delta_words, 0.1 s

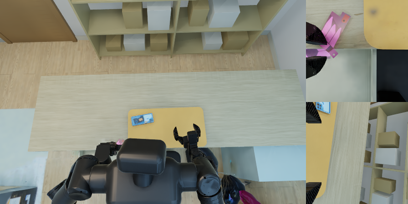R 181 1187 235, -12 55 83, 98 -3 17, 105. L -288 1391 99, 0 100 1, 2 1 -100, 22. Camera 1406, -1 95 31, 100 1 0

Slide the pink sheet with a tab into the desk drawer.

L left 8 down 1 near 15 tipaway 0 close 1
